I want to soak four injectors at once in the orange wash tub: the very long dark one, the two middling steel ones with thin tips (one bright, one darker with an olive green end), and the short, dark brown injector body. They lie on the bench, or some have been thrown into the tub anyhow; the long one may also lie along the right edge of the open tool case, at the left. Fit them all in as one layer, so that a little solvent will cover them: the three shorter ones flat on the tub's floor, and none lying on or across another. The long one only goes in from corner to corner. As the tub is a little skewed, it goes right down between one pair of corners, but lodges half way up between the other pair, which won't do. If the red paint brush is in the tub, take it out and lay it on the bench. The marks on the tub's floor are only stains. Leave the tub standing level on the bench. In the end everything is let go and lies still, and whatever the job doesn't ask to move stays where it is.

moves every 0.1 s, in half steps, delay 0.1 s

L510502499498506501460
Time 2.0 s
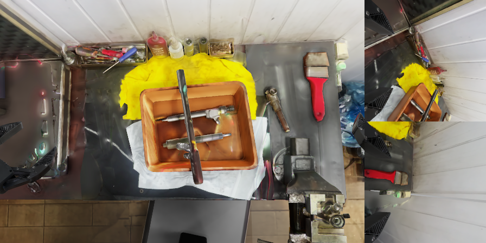C582 R606667279494557582600501506103e581659160 L407666266544558568583503444103e418650151

L518502500495514504460
L540504500491530508460e437472507
L554506501488542511461e417462517
L572512498485556519477
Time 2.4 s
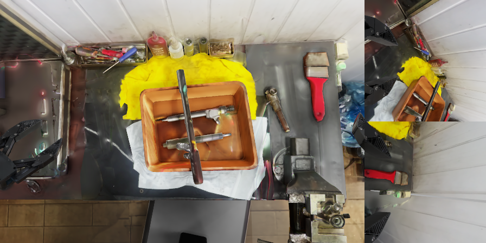C582 R606667279494557582600501506103e581659160 L414666266553563556571503430058e409646155

L587512499484564522487
L594510501486570523500
L592510502488570526500
L592508505494570529500
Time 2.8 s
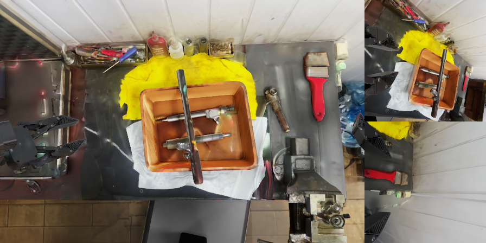C582 R606667279494557582600501506103e581659160 L433669265561577521530502405045e391636169

L593506503497572530500e421420635
L590506503499570530500e435406647
L585506506502570530500
L580504507505564524500
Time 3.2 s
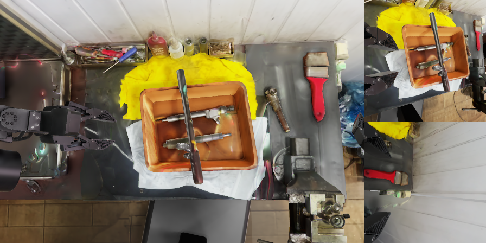C582 R606667279494557582600501506103e581659160 L450671265551586495486502401045e379624192

L545498512509542519500
L551494516511546519500
L580496515514560522500
L608494517518572521500e598564619
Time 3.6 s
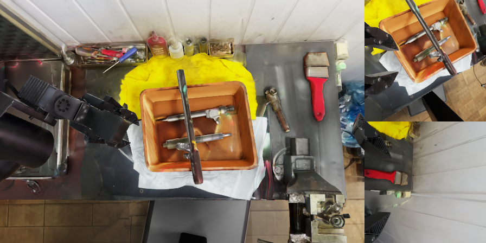C582 R606667279494557582600501506103e581659160 L462674264527594481447498415045e384618217

L618490519522574516500
L609492519523570514500
L604496513523568511500
L601498510522568510500e587486581
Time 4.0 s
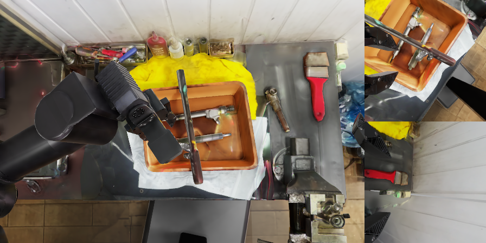C582 R606667279494557582600501506103e581659160 L481675267509599486415500448045e401626234

L583508510521556508500e568478563
L567516513521544506500
L536524505510526502500
L516528500503510500500e506482513
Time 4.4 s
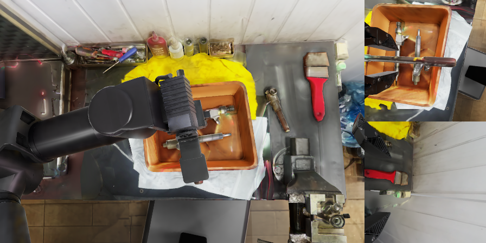C582 R606667279494557582600501506103e581659160 L497678268500600498401500484045e414625245

L503518503e495480510
L495502504
L498498504
hold
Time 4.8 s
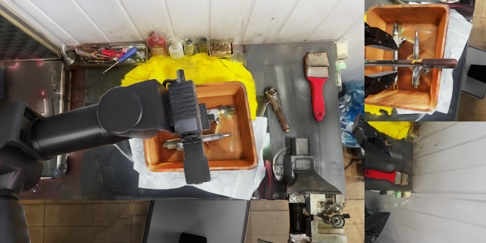C582 R606667279494557582600501506103e581659160 L497680268500600498401500485045e415623246

hold
L497514500
L496526501
L492544499
L489556499498498501500e490490501
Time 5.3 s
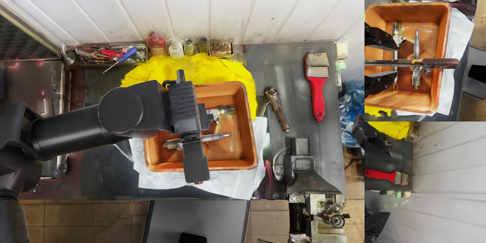C582 R606667279494557582600501506103e581659160 L497685269501600499401501485045e414623246

L489554496e491486502
L490540504
L498530504
L499530498
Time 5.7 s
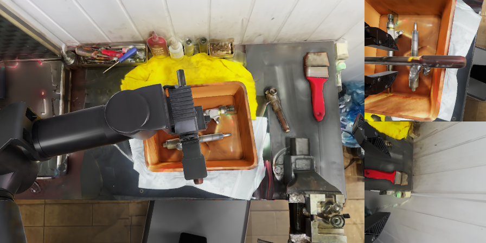C582 R606667279494557582600501506103e581659160 L495693269500600499401500483045e413623246

L500520494499500498460
L500510494499500498460e500488506
L500504497500500500464e499486508
L498498504501500502483
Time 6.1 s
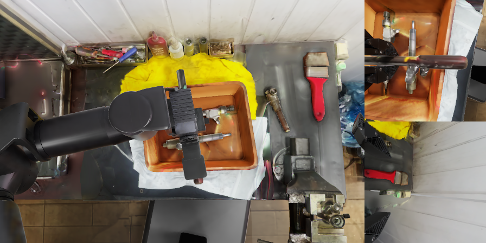C582 R606667279494557582600501506103e581659160 L495697268501600498401500483010e413622246

L500496503500500500491
L501498502500500500491
L503498500500500500490
hold
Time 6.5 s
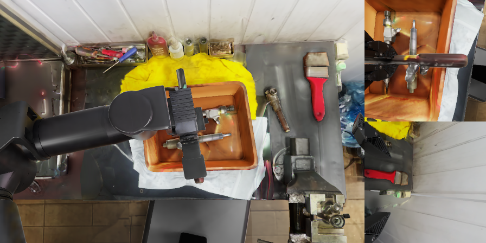C582 R606667279494557582600501506103e581659160 L495696269500600498401500483010e413622246

R487502498497494500460 L501486502
R473506497496488498460 L500472500
R442512492492476499460 L497442503502502499490
R417518487487466498468 L490420504
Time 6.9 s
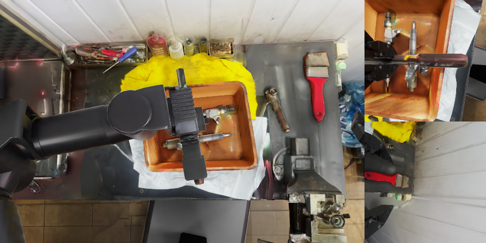C582 R600668278487560579599502515066e585657160 L495691267500600497401499484010e411619246

R395522483485456495484 L443434507502516499490
R375526479481448493492 L396460506502528499491e417442472
R368528477481444490500 L363484508503530503490e407442454
R368524480484444488500 L359494506503530503490
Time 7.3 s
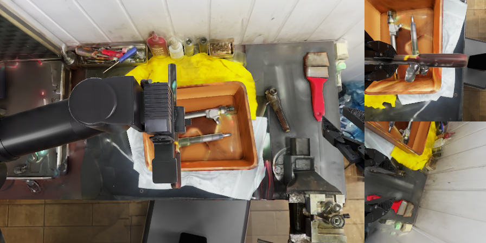C582 R580672274467569565590502544051e594653160 L482682267501600497400501499010e402612243

R368524480485444486500 L361500502501530502490
R369524481484442485500 L359500503500530500490
R371524480486442483500 L378498503500524500490
R374522483490444482500 L396498506501518502490
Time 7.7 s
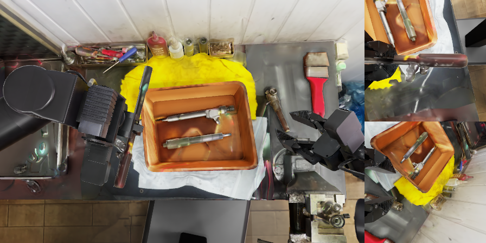C582 R549678269452580536562502579050e604645175 L452682267500600498403500526010e387603232

R371522483491442481500 L430498502501514502490
R371522483493442480500 L454498503501508502490
R371520486497442479500 L481496503
R369520484499442480500 L493498504
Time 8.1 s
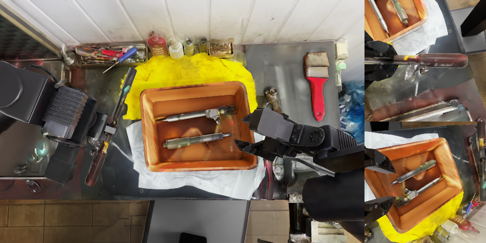C582 R526683265452587514530501595050e602639194 L442682267499600498406500533010e384601228

R372526484500444479500
R375530484502446477500
R410548488501460483500
R444566496502474490500
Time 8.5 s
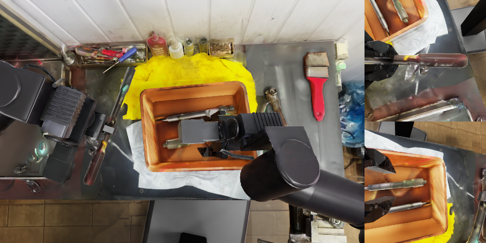C582 R498690261464593496489500599050e588634214 L442682267499600499406500533010e383600228

R480562499500490494500
R493544495
R499522498
R497508497
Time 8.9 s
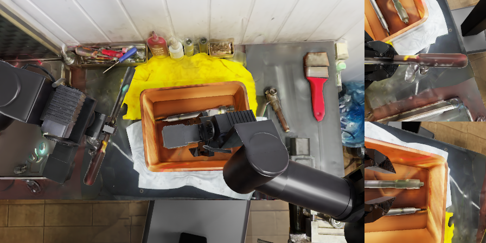C582 R496699261466594495485500599050e583635216 L442682267499600499406500533010e383600228

hold
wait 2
R500510500
R502520499500498500500
R500532497
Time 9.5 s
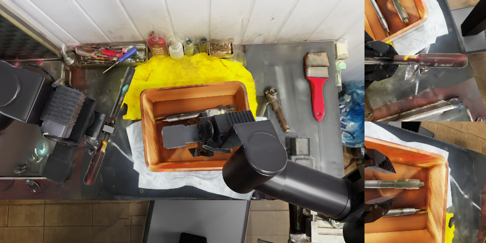C582 R496701261466594495484500599050e583636216 L442682267499600499406500533010e383600228

R502536499
R502536496
R500532497
R500528497
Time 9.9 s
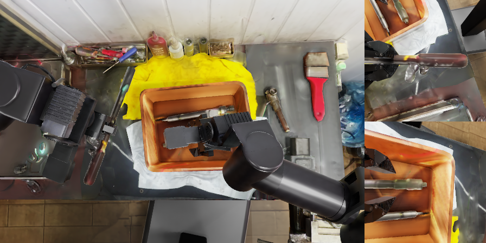C582 R496708261466594495484500599050e582638214 L442682267499600499406500533010e383600228

R502524499
R502514499500500500460
R499506498500500500460
R499502498500498500460
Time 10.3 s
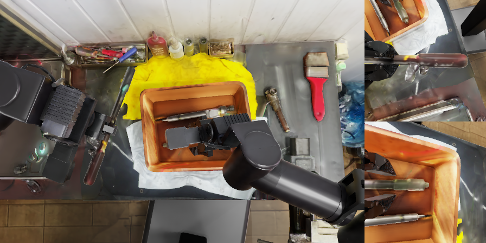C582 R496711261466594495484500599033e582639213 L442682267499600499406500533010e383600228

R500502500500498500475
R500502500500500500475
R500502500500500500475
R500490500
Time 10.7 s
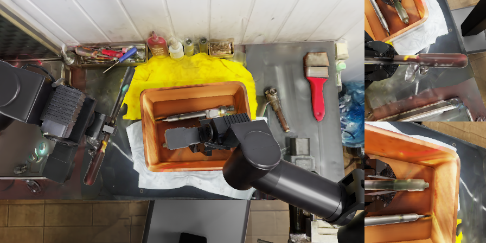C582 R496711261466594495484500599026e582639213 L442682267499600499406500533010e383600228

R500480500
R495454494500508500490
R488432492501514502490
R474438483503524503490
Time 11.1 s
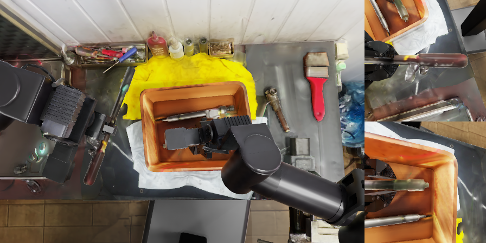C582 R496705259467594495490501599026e581639213 L442682267499600499406500533010e383600228

R468456475503534503490
R469472471501526504490
R476480479500516503490
R489488496501508502490
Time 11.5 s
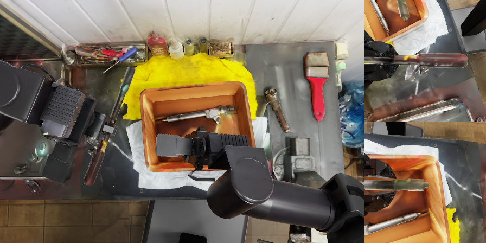C582 R492700254467594502508501600026e578641212 L442682267499600499406500533010e383600228

R490490501
R495492504
R497492505
R497492505
R497492505
R497494503
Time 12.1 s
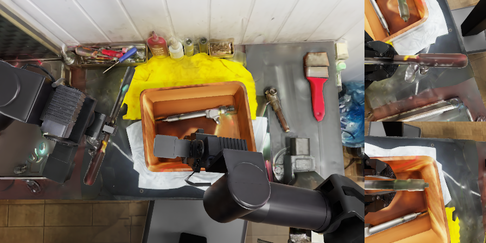C582 R491699254466594503510501599026e576642212 L442682267499600499406500533010e383600228

R497496503
hold
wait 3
R500512500
R500524500
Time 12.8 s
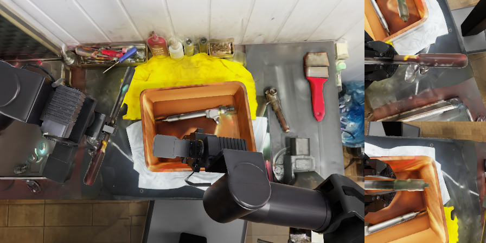C582 R491698254466594503510500600026e576642212 L442682267499600499406500533010e383600228

R500540497
R500548497
R502542496
R503532495497502500490
